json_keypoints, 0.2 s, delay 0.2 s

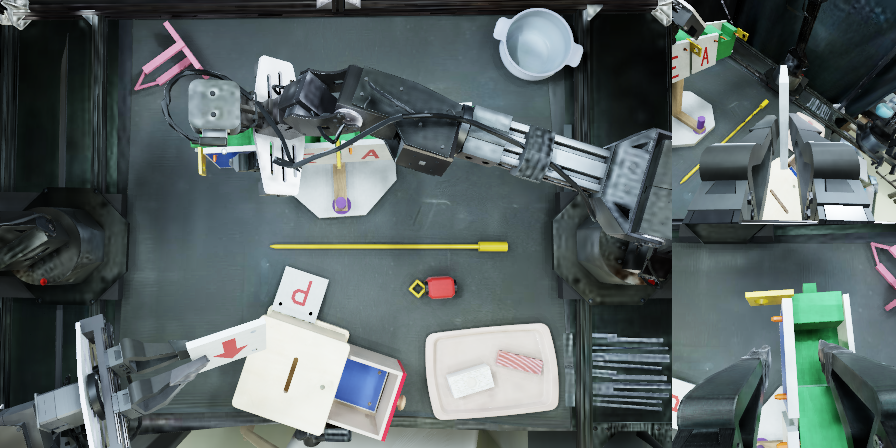R 125 127 264, -5 69 -72, 100 4 -3, 31. L -116 145 357, 27 -92 -29, -81 -38 44, 7. Camera 4 -9 862, 4 1 -100, 0 -100 -1
{"right": {"points": [131.5, 43.7, 350.6, 100.0, 125.8, 265.1, 150.9, 127.8, 263.4]}, "left": {"points": [-149.0, 254.8, 392.1, -126.9, 139.8, 362.7, -105.1, 150.1, 350.9]}}

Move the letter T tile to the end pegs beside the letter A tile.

{"right": {"points": [128.0, 45.9, 346.7, 96.0, 128.2, 261.4, 147.5, 130.2, 259.6]}, "left": {"points": [-149.1, 254.7, 391.9, -124.2, 141.0, 361.1, -108.0, 148.7, 352.3]}}
